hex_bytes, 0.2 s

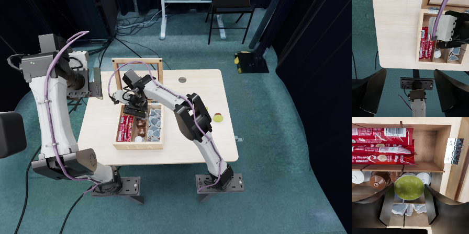R -185 782 469, -46 89 0, -1 0 100, 53. L -323 550 402, -3 88 47, 100 0 7, 87. Camera 866, 0 87 50, 100 0 0

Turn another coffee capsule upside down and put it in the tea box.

802802805800800800794800800800800800800000
